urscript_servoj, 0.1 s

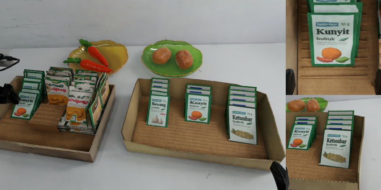R joints 4 -1 2 -1 18 7, 178 -280 140, 96 7 -27, 5 -100 -8, 100. L joints 28 105 -79 -23 49 49, 411 431 112, 41 -9 -91, -18 -98 2, 78. Camera 6 22 530, 70 1 -72, -1 -100 -2
servoj([0.0667, -0.0245, 0.0339, -0.0224, 0.3144, 0.1155]) # right
rq_move(0) # right
servoj([0.4893, 1.8343, -1.3712, -0.4060, 0.8619, 0.8586]) # left
rq_move(55) # left

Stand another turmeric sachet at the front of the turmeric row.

servoj([0.4508, 1.9424, -1.4251, -0.4223, 0.8080, 0.8686]) # left
rq_move(52) # left
